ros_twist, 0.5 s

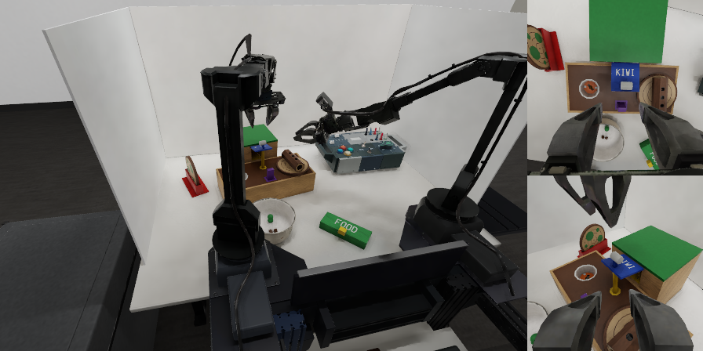R 355 36 249, 45 79 -42, 87 -50 0, 28. L 397 161 293, 26 4 -97, 16 -99 0, 50. Camera -402 323 664, 79 -17 -59, -21 -98 0

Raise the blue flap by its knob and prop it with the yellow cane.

right_twist: {linear: {x: 0.000, y: 0.000, z: 0.000}, angular: {x: 0.00, y: 0.00, z: 0.00}}
right_gripper: {position: 0.028}
left_twist: {linear: {x: 0.000, y: -0.001, z: 0.001}, angular: {x: 0.00, y: 0.00, z: 0.00}}
left_gripper: {position: 0.050}
